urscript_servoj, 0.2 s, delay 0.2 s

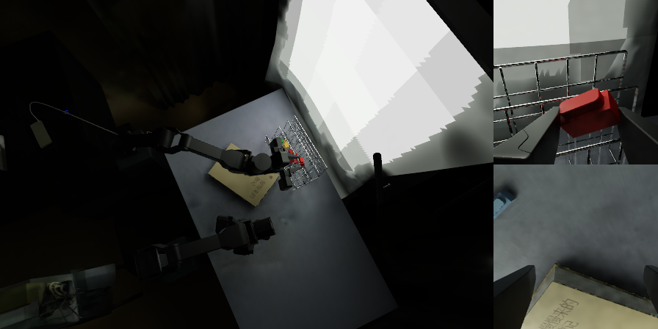R joints -7 92 68 -57 -16 115, 315 -242 93, 16 25 -95, -85 52 0, 68. L joints -39 143 116 12 -25 -7, 586 -130 151, 94 -23 -24, -23 -97 0, 31. Camera 293 -323 1193, 11 24 -96, 91 -42 -1
servoj([-0.1269, 1.6139, 1.1795, -1.0014, -0.2757, 2.0133]) # right
rq_move(52) # right
servoj([-0.6769, 2.4958, 2.0285, 0.2047, -0.4300, -0.1142]) # left
rq_move(164) # left

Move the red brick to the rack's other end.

rq_move(50) # right
servoj([-0.6658, 2.5268, 2.0763, 0.1902, -0.4157, -0.1053]) # left
rq_move(254) # left
